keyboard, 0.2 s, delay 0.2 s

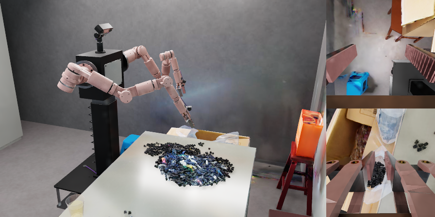R 180 745 1745, 51 86 -3, -7 0 -100, 18. L 156 715 2264, 28 95 -11, -32 -2 -95, 81. Camera 821, 0 34 94, 100 0 0

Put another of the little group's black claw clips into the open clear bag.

R> d1 r2 s2 l1
